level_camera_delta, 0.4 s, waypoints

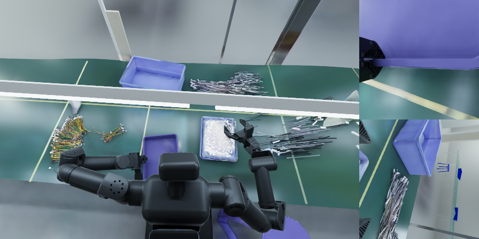R 326 1071 584, -37 30 88, 92 -5 40, 108. L -258 1319 415, 9 93 34, -99 13 -10, 4. Camera 1345, -1 87 49, 100 1 0

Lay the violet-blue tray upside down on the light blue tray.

R470474474516468487477 L514436513498507492496
